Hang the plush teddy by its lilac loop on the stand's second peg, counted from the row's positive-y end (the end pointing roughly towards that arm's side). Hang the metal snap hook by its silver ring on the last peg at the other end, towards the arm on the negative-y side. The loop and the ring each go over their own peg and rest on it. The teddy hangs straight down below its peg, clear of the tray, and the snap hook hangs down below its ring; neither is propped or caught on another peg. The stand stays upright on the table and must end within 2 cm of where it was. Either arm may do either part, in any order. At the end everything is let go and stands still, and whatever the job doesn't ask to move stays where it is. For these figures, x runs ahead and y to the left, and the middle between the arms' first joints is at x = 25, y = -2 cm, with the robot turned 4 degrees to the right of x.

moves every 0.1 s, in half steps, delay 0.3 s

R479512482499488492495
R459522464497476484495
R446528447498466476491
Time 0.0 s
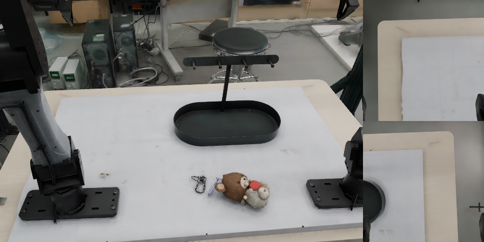C539 R605565419496589546600501507098 L428566412496588546600501506098

R447522443502462472494
R467514459506472476500
R469516461504474476494
R463524459502472474494
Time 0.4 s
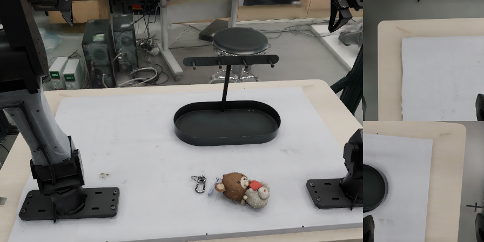C539 R597570413495591542598496520089 L428566412496588546600501506098

R471518465502476478500
R473518462504478476494
R466524455502476474494
R473520462502482480500
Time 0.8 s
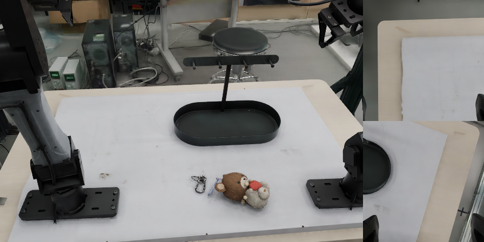C539 R588574406497591541591486539083 L428566412496588546600501506098

R475520464504484480494
R469522459504480476495
R475518466504484480500
R475518468505484482494
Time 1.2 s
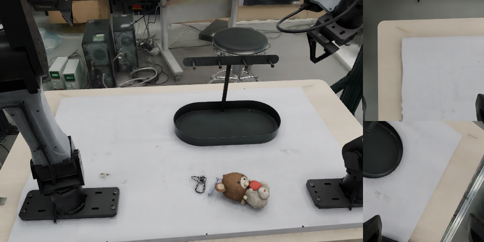C539 R581578399500592540580477555076 L428566412496588546600501506098

R467522463506480478494
R472520470505484482500
R470522471505486482494
R465526467506482478494
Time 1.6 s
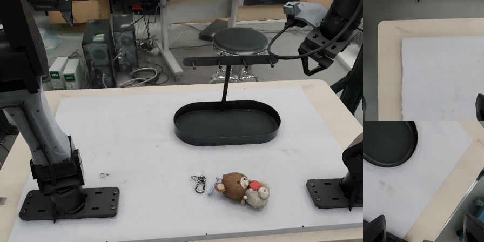C539 R574582392503592539567469568068 L428566412496589546600501506098

R470522473504484482500
R466524471505484482494
R461524465506478480495
R466522471504482482500
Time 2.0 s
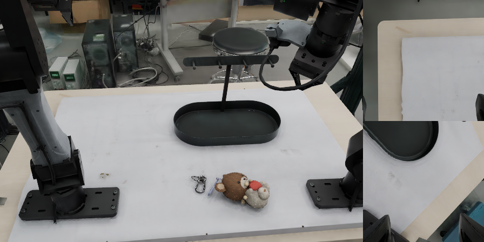C539 R567586385507592539552463577062 L428566412496589546600501506098

R464524471504482482494
R459526464504476480494
R464522471503480484500
R462522469504478482494
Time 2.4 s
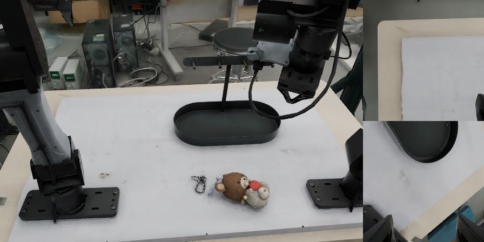C539 R560590379510591540536459584055 L428566412496589546600501506098

R455522462504472482494
R460516469503476486500
R453514468503476488494
R443512463501470488494
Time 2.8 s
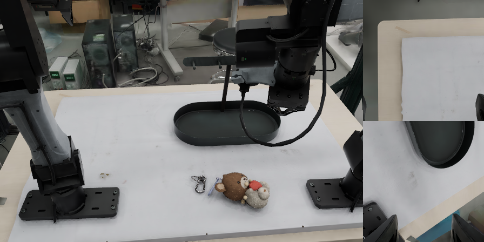C539 R554594373514590540522458588048 L428566412496589546600501506098

R449512468501474490500
R447514463501470488495
R439516457499466486495
R447512463499470488500
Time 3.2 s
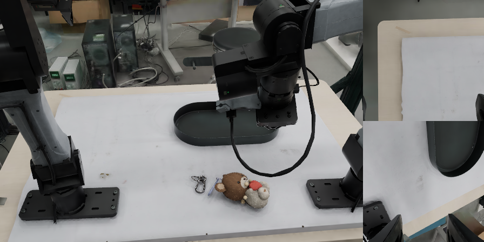C539 R547599366520588543501456590041 L428566412496589546600501506098

R447518461497470486494
R439518457497466486494
R447514459497470488500
R449522460495468486494
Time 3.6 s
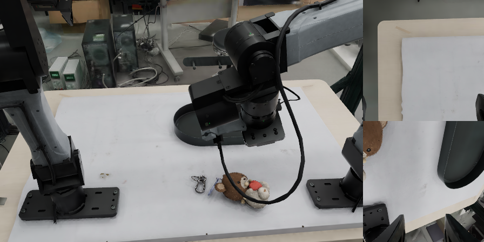C539 R540603360522586545483458589035 L428566412496589546600501506098

R442524455495466484494
R449520460495470486500
R451528458495468484494
R447532457494464481494
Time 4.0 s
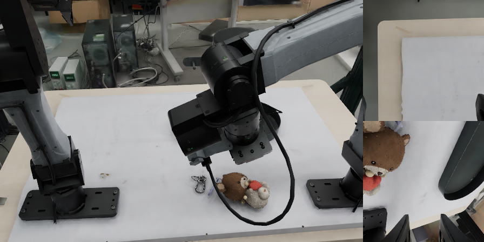C539 R532607354522585548466461586027 L428566412496589546600501506098

R455526462495468484500
R457538464496468482494
R455540466495468484494
R458538468495472486500
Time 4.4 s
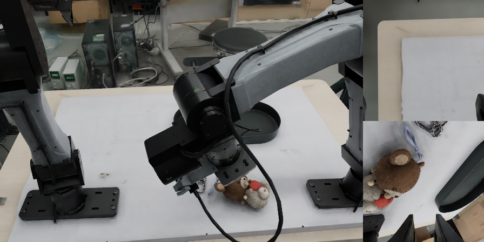C539 R525612348523584550450466580020 L428566412496589546600501506098

R466540477495474488500
R471536486495480492500
R475532490497482494500
R479528490498484496500
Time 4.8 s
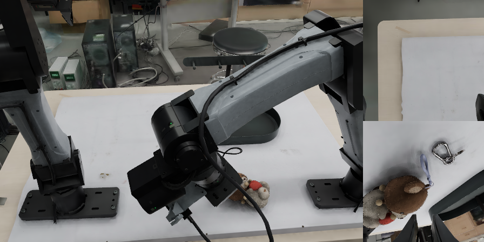C539 R520619344525582552437473573014 L428566412496589546600501506098

R483518493498488498500
R488514495500492498500
R490516497500492500500
R492520499500494500500
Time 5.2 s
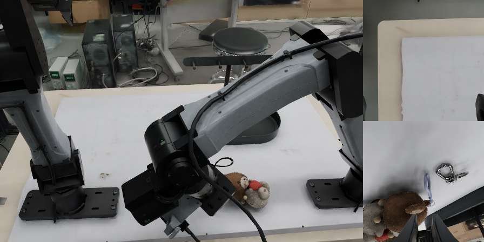C539 R517625343524582552431477568014 L428566412496589546600501506098

R498522504502494498500
R503524506502494494500
R503522506502494494500
R501516506502496494500
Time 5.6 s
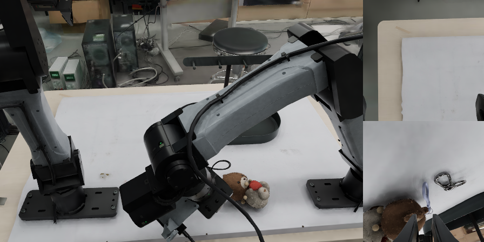C539 R515626342522583551430477567014 L428566412496589546600501506098

R503512506504496496500
R501510506
R501510506
R501508506
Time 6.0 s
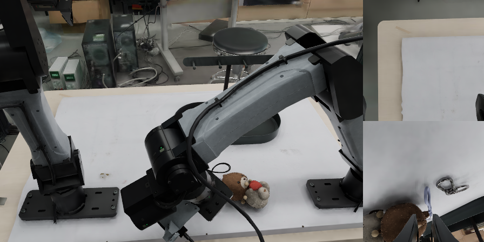C539 R516628342522583551429478567014 L428566412496589546600501506098

R501506506
R502504504
hold
hold
